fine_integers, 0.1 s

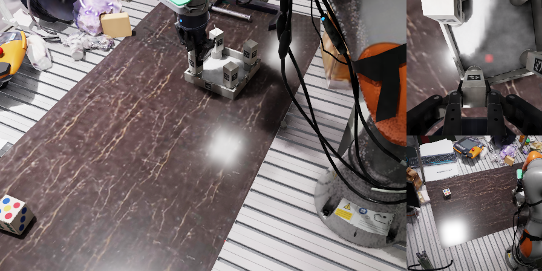R 521 -211 72, 1 0 -100, -92 39 -1, 31. Camera 94 541 756, 31 -57 -76, -89 -45 -3
52146,-21086,7176,-17291,26172,-106,3055

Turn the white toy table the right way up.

51859,-21127,6774,-16291,26894,-105,0
